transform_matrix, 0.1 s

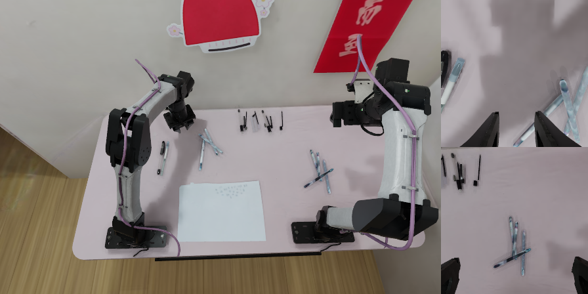R 275 -359 300, 43 -1 -90, -2 -100 0, 90. L 389 167 90, 0 0 -100, 43 -90 0, 27. Camera -160 25 934, 48 0 -88, -2 -100 -1
right matrix: 0.900 -0.020 0.435 0.275 -0.017 -1.000 -0.010 -0.359 0.435 0.001 -0.900 0.300; gripper: 0.090
left matrix: 0.902 0.432 -0.004 0.389 0.432 -0.902 -0.001 0.167 -0.004 -0.001 -1.000 0.090; gripper: 0.027

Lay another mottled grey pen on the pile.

right matrix: 0.900 -0.020 0.435 0.275 -0.017 -1.000 -0.009 -0.359 0.435 0.001 -0.900 0.300
left matrix: 0.811 0.585 -0.013 0.395 0.585 -0.811 0.000 0.130 -0.011 -0.008 -1.000 0.083; gripper: 0.028
